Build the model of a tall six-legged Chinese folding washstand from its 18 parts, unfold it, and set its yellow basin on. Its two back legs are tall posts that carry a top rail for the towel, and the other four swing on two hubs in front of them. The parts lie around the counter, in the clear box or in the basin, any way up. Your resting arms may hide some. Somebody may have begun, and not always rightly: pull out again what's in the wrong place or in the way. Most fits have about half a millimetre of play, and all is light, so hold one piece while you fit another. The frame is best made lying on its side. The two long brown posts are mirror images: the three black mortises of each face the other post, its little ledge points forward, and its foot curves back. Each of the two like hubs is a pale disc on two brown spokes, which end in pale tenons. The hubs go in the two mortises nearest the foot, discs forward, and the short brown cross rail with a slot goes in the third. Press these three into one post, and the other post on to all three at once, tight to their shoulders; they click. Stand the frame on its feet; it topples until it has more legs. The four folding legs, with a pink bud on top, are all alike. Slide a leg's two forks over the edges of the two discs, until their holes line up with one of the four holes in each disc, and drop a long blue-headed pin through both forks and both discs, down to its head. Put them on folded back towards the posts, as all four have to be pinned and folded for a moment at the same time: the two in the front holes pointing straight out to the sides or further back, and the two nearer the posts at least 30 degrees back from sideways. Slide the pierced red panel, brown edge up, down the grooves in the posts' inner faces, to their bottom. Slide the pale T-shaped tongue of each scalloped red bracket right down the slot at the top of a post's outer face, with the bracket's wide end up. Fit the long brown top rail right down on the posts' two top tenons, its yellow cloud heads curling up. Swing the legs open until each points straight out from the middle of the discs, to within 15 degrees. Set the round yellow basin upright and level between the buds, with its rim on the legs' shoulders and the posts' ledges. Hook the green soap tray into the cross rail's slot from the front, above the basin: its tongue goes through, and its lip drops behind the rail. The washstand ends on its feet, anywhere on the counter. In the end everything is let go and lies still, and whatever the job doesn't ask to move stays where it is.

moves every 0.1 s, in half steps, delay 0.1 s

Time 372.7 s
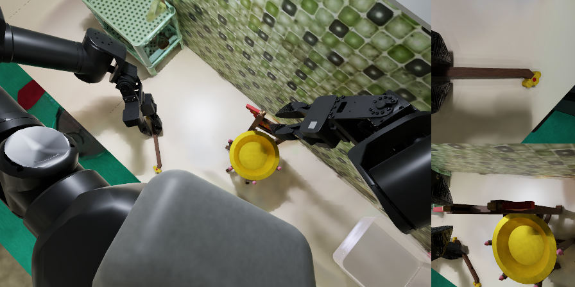C581 R536634283460588525448500415025e591559193 L444712291509587451401501483016e387590307

L502500499500500500489
L499500498500500500489
L499500498500500500489
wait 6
R495482488503494497500 L500488500
R488464476506486492500 L500476500
R476446457511470482500 L513458497497492500490
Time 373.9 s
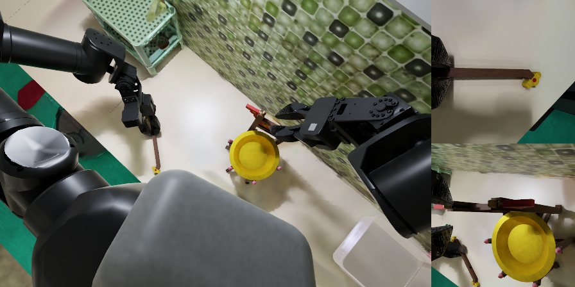C581 R535632281460588525450502413025e591557191 L443711290509586451401500483012e386589306

R467438441513458475500 L527444495493486498490
R460454426514448470500 L547436484487474498490
R457472416515442468500 L560434475483464499490
R455512412512442468500 L572432461475458498490
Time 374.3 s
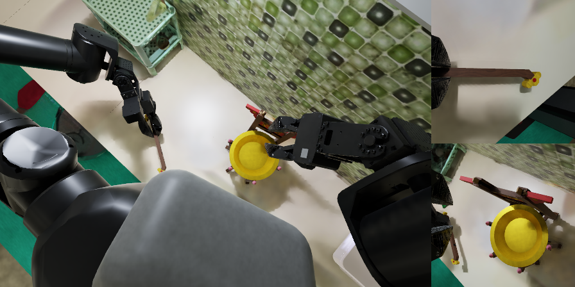C581 R528623268469592521482516403025e590550185 L449700286517583446405498468012e383585304

R458542417511444470500 L580434458469452501490
R462564432504456478500 L583436458464452502490
R473572450501466483500 L583434455462456501490
R482558473499480490500e504514529 L580436455459458504490
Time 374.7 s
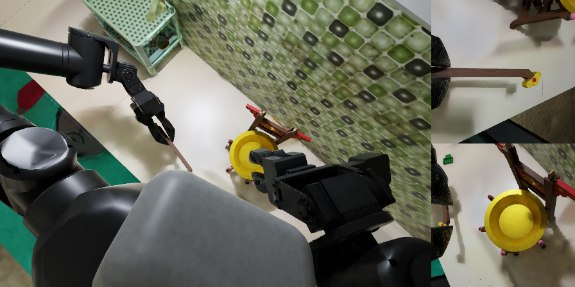C581 R521631254479596519520524405025e589548182 L465686278536568437422485439012e381583302

R487544485499490496500e504514526 L580436452457460505490
R493522495 L580436452454464508490
R498508494 L582434451451468508490
L583434452450472506490
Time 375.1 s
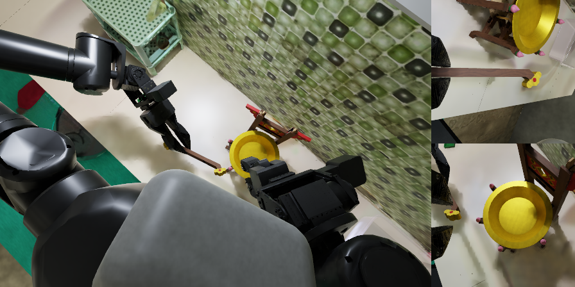C581 R518638252481597518528523407025e589550186 L481673268553549431444459428012e383584303

L583432452448474508490
L581434454447478509490
L580434452444482509490
L576440456446486507490
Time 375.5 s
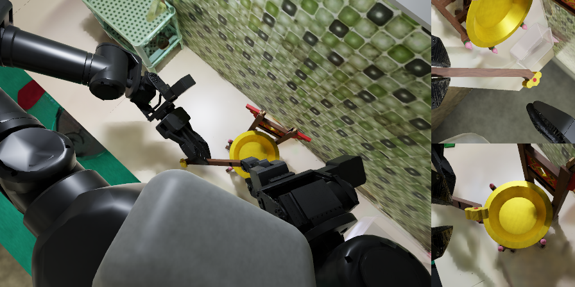C581 R518638252481597518528523407025e589550186 L498660259565525428461429441012e388590308

L568446460451488508490
Re494488500 L552462468463492506490
Re494486500 L536472474471498504490
L519486489486500502490
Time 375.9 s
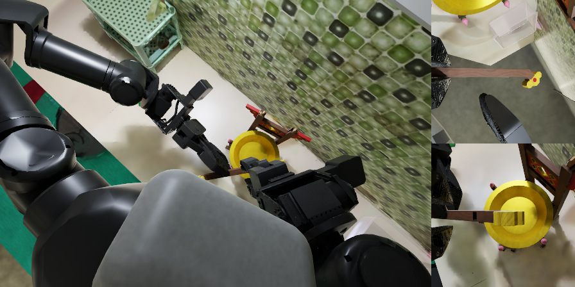C581 R518638251481597518528523407025e589549186 L510649251569505428469412464012e396596313

L506496498
L503500503
L503500503
L503498503
L503498503
L503498503
L504498502
L504498502
L503498503
L503498503
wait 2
R499510498498502501500
R499518496500502503500
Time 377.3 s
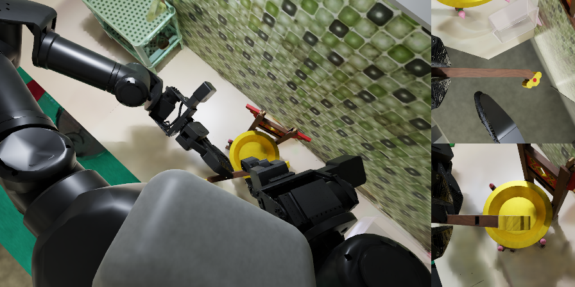C581 R518638252481597518527523407025e589548186 L512649250569502428470410468012e398598314

R498528494
R495534494500500503500
R492536497
R493536498
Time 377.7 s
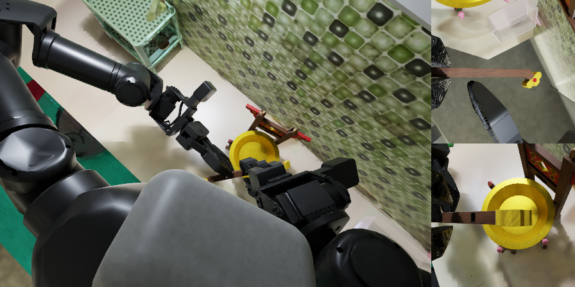C581 R518643252480596519526524406025e589550187 L512649250569502428470410468012e398598314

R494528500
R496520498
R497510500
Re497492500
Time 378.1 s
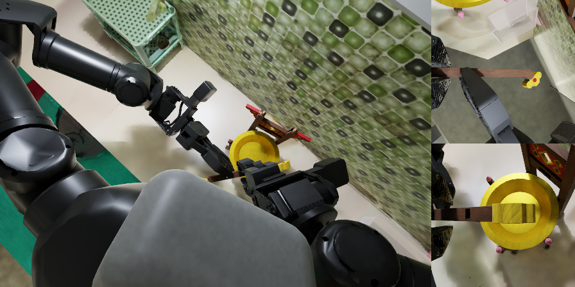C581 R517648252479596518526523406025e590552191 L512648250569502428470410468012e398598314

R500500500501500502475e497492497
R503500500500500500475
R503500500500500500482
R503500497499500498486
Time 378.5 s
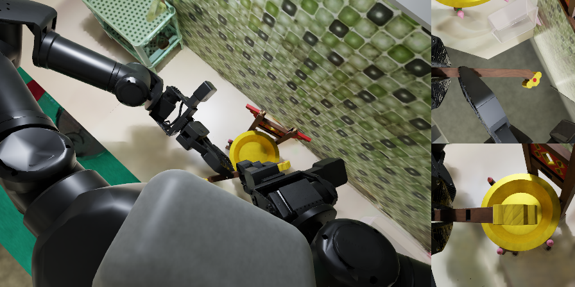C581 R516648252479596519527524407015e589551191 L512648250569502428470410468012e398598314

R503502497499500498486
R503502497500500500486
hold
hold
hold
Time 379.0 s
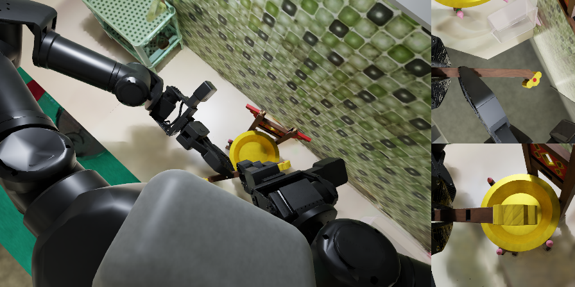C581 R516648252478596519527524407015e589551191 L512648250569502428469410468012e398598314

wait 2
L499500498500500500514
L499500498500500500510
L500502500498500501508
hold
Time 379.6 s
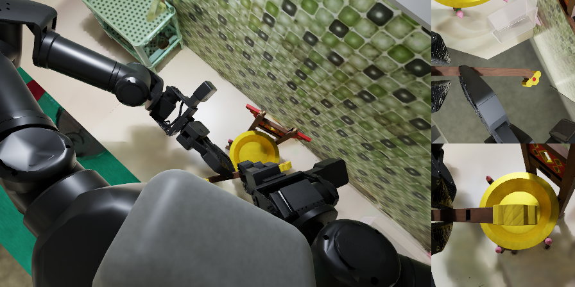C581 R517649252479596519526524407015e589551190 L512648250569502428469410468020e398598314

hold
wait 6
L492500507
L485500513
L477498528
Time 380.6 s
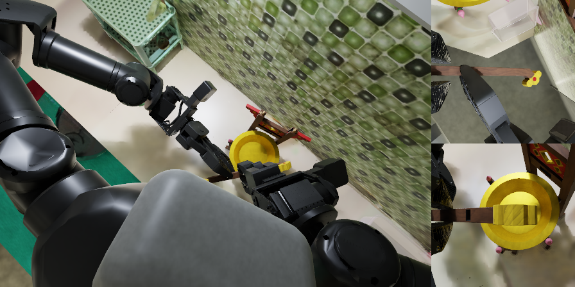C581 R517649252479596519527524407015e589551190 L511648251569502428470410469020e397597313

L469496537503500500500
L470480547510504499505
Re493488504 L473464552513510500505
Re493486504 L483436557519516497513
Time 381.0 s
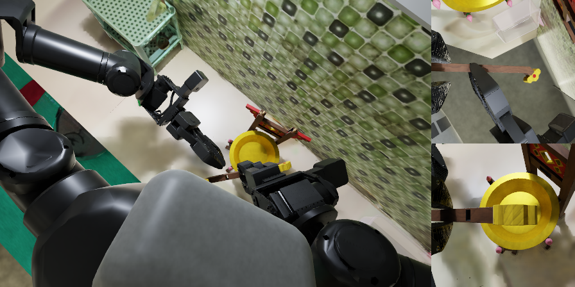C581 R517649252478596519527524407015e589551190 L505646257567504425469410468022e393593312

L488422560520522496511
R518486503504510505490 L494406563522526492517
R535472501506518510490 L495404562522528492512
R562454502510530523490 L503408556524526488518
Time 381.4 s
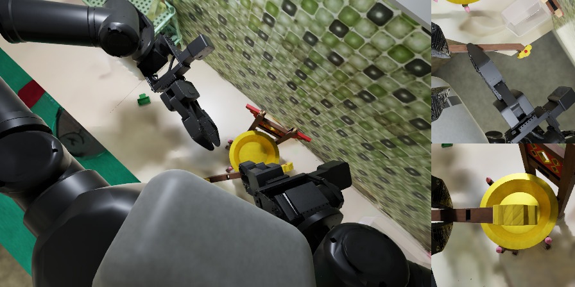C581 R519647252477595521522526406015e590552184 L501631268553512416462415464038e393587312

R581440502512538532490 L508416552527524482513
R596438520509548538490 L517436538534518476517
R601438537505552543490 L528450529542514469512
R592452563495554544490 L533464514551512464516
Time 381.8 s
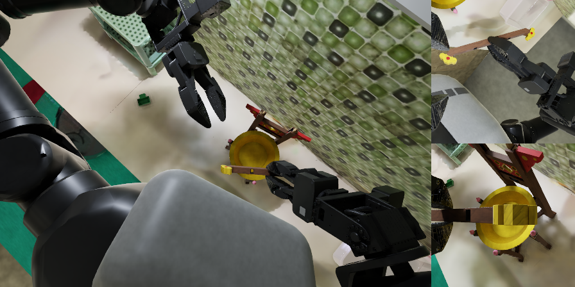C581 R534635254463586535489533406015e593562157 L502617277542524413446429454056e399584316

R579468582486552541490 L539472503558510460511
R541484599477540528490 L540476500561512461516
R511496604470530518490 L540478500561514461511
R475506588473514505490e497464650 L540478500562516462516
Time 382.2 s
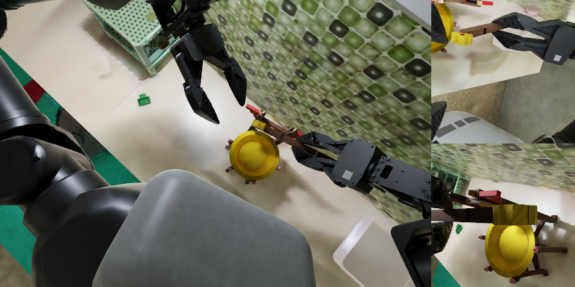C581 R546629270454580538452514413015e593561163 L510612279545547424428469438073e400581317

R463516574475506495490e484474641 L540478500562520465511
R461518547483500496490 L541476499563522469513
R477516528492500497490 L541478499565524471509
R495510510 L540478497564526474505
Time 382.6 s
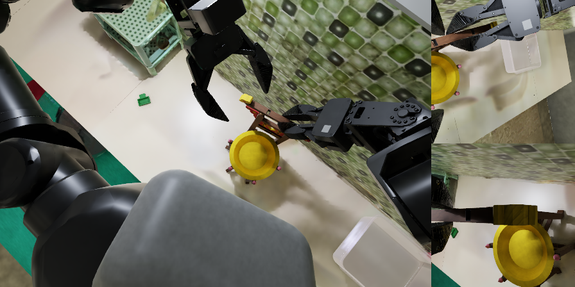C581 R540632282457586528449502414015e592555187 L519609281550566444418515445089e404578319

R497504503 L540478497563528475500
L537480497564530479500
L531484499564530482500
L520492501565530484500
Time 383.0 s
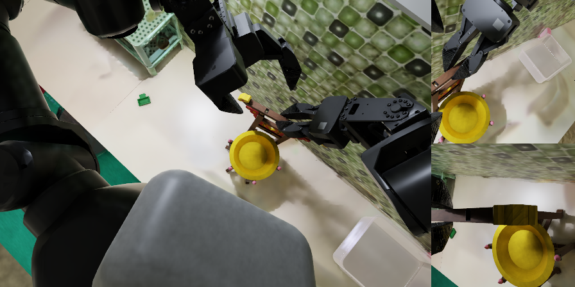C581 R539633283457586527448501414015e591555189 L527605283554578468416548476092e412574322

L509500508565530486500
L496508511565528489500
L489512515563526490500e488482492
L483514514560524493500e486484493
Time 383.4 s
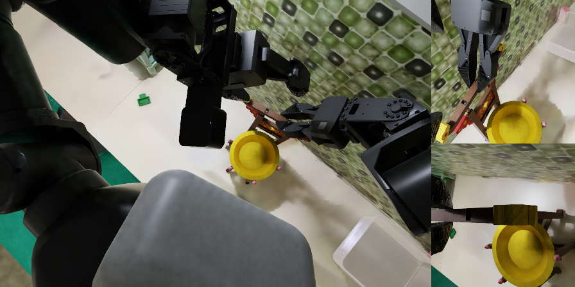C581 R539633283457586527448501414015e591555189 L529604286558581496421558519092e415571323

L483512517556520497500
L486512512543516500500
L491508508531512499500
L494506502516506500500
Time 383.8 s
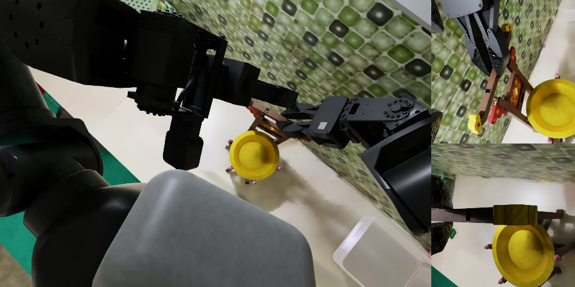C581 R539633283457586527448501415015e591555189 L527606289561577516427548548092e414569322

L496504498
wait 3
R498502501
R500504503
R498508501
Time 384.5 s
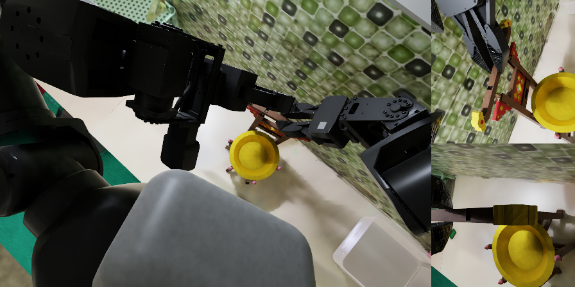C581 R539633283457586527448501415015e591555190 L527606289562577519428546552092e414569322

R498512501
R497512503
R497512503
R498510501
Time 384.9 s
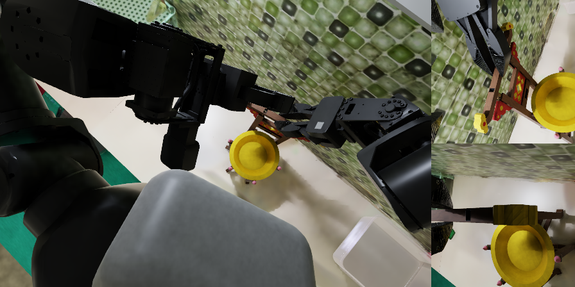C581 R539636284457586527448501415015e591556190 L527606289562577519428546552092e414569322

R500510500498500501490
R500508500
R500508500
R500508500
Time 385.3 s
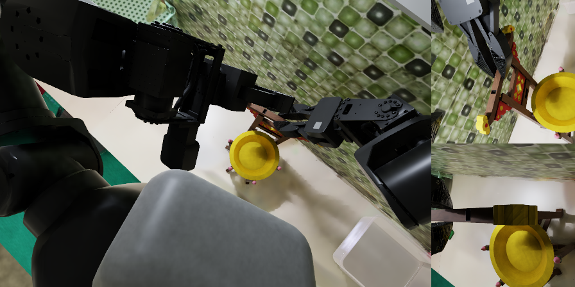C581 R539637284457586527448500415015e591557191 L527606289562577519428546552092e414569322

R500508500
R500508500
R500508500
R499508498
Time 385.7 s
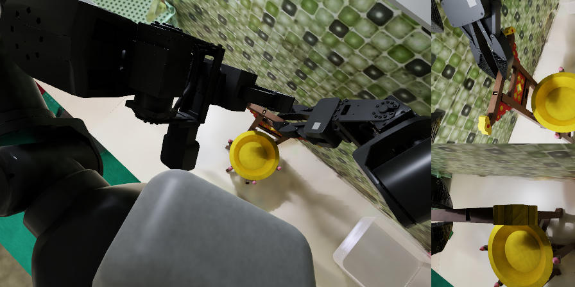C581 R539639284457586527448500415015e592558191 L527606289562577519428546552092e414569322

R499508498
R499506498
R500508497
R500508497
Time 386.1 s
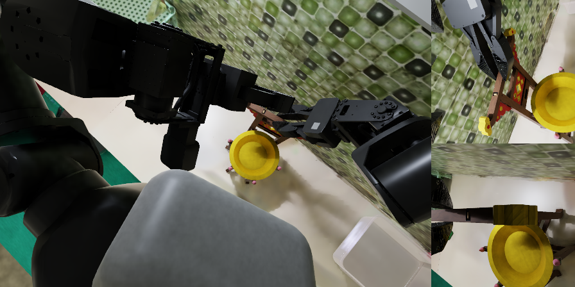C581 R539639284456586527448501415015e592558191 L527606289562577519428546552092e414569322

R500506497
R499506496
R499506496
R502506496
R502506496
R499506496
R499508496
R500506494
R500506494
R499506496
R499508496
R500506494
R500508494
R499508496
R499510496
R500510494
R500510494
R500510494
R500510494
R500510494
R500510494
R500510494
R500510494
R500510494
R500510494
R500510494
R500510494
R500510494
R500510494
R502510496
R503510497
R503510497499500498520
R502510496499500498520
R500510494499500498518
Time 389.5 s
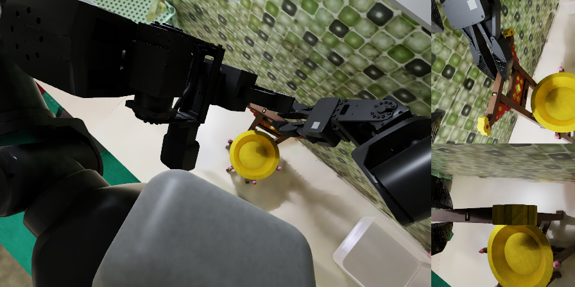C581 R539640285457586527448501415021e592558192 L527606289562577519428546552092e414569322

R499502498500500500508
hold
hold
hold
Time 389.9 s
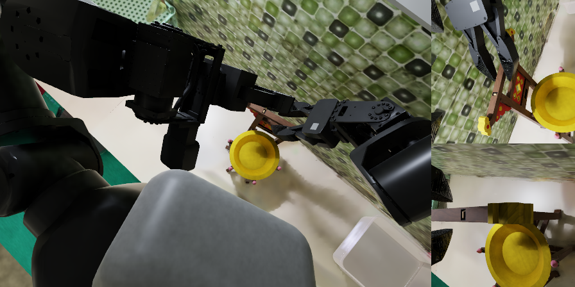C581 R539641284457586527448501415033e592559192 L527606289562577519428546552092e414569322

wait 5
R497500500
R497498500
R498494501
R498490501
R506478498 L481502511498500501500
R512466495 L461506526496498501500
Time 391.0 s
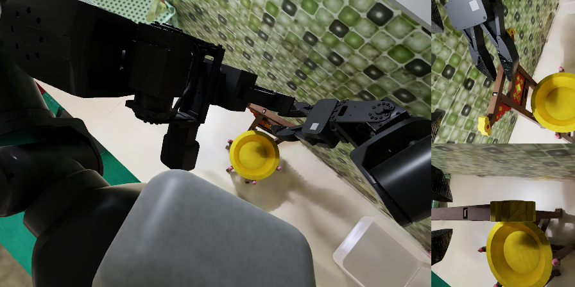C581 R539640284457586527448500415033e592558191 L526607290561577518428545552092e411570321

R514444488 L431508549491494502494
R511428482 L409512560490494504494
R493430474 L395512577489490502490
R477442464 L386516582487490503493
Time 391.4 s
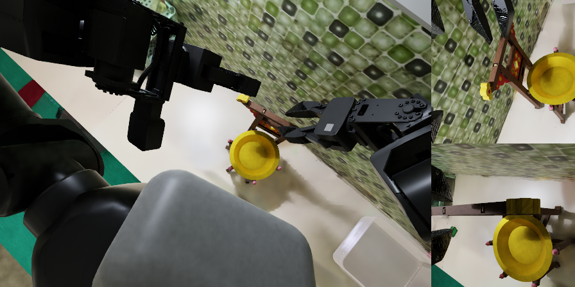C581 R540629281457586526447499415033e591554187 L511610298559579515426546549088e392577311

R466480458 L388532578487486506491
R466512461 L391546570485484507493
R471538467 L400574555486484512491
R482544479 L404592548488480513493
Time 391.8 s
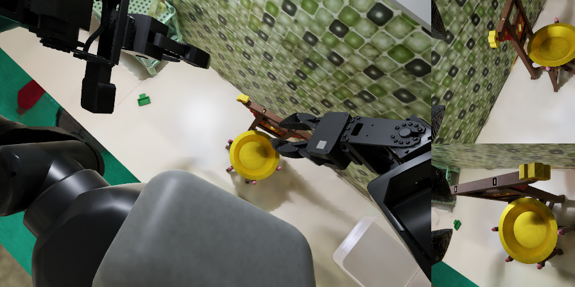C581 R534627273457586527447501415033e591552182 L489617312554583513420545540078e375586292

R491530489e510524502 L411608535489480515491
R498512494e506516500 L413614530489478515493
L413616525487478516491
L413616525489478518494
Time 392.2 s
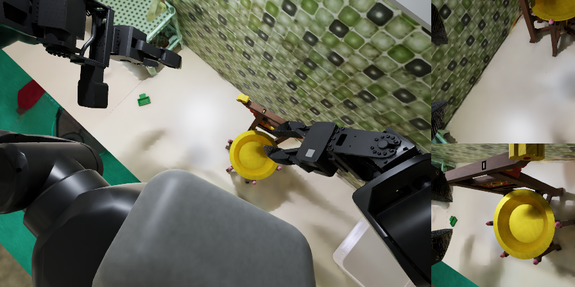C581 R532632271457586527448500415033e592555182 L471638320543589515411539526068e368589279

L413616525490478516495e489512462
L415618523490478516500e492514470
L418618518492476518500
L421618510493474519500
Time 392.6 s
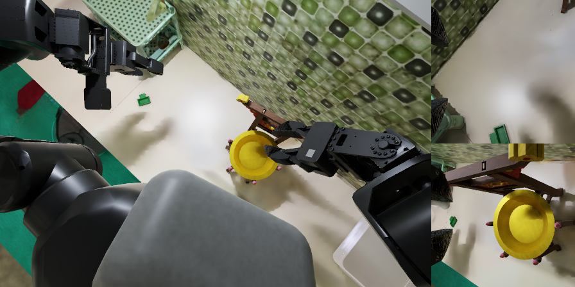C581 R532632271457586527448500415033e592555181 L454661326530594517405528510063e366591271

L428624490496470522500
L434626478498466525500
L451620458500466524500
L460612450502468524500
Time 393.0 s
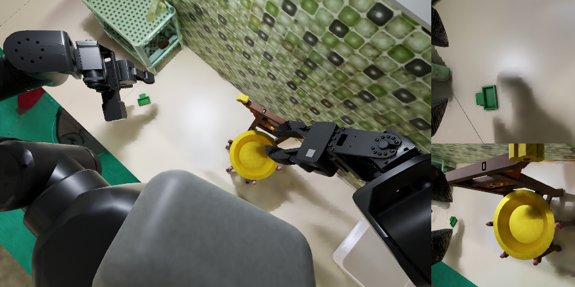C581 R532632271457586527448500415033e592555181 L439685328509597523402512487063e365593270

L475586453500476518500
L486564462500484513500
L494532484501492507500
L501514486
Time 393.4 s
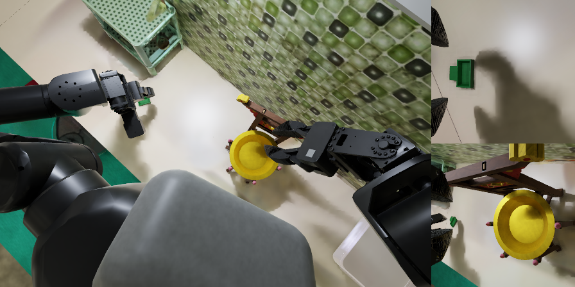C581 R532632271457586527448500415033e592555181 L433700321493596525404501471063e367597273

hold
hold
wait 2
L497512505
L497522508
